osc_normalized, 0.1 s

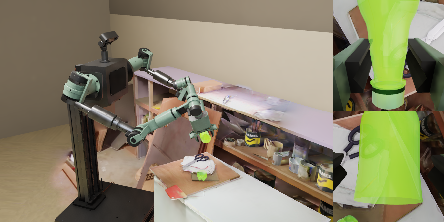R 613 -92 181, 10 52 -85, 86 39 34, 75. L 585 -20 173, 41 -42 -81, -89 -38 -25, 33. Camera 938 -1615 903, -32 88 -34, 94 34 0

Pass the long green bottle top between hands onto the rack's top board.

[0.004, -0.004, 0.015, 0.000, 0.000, 0.000, -1.00, 0.000, 0.000, 0.000, 0.000, 0.000, 0.000, 0.52]
